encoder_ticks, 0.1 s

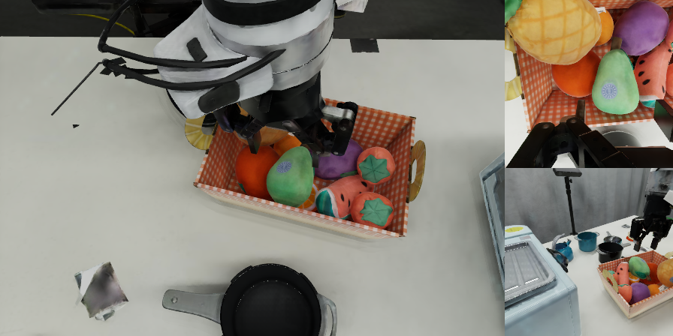R joints -2 23 14 -119 2 143 28, 575 145 157, -1 13 -99, 32 94 12, 69. Camera 797 104 555, -45 0 -89, 1 100 0
2027,2305,2207,695,2071,3675,2372,69

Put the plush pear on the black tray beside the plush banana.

2086,2380,2167,742,1978,3672,2394,69
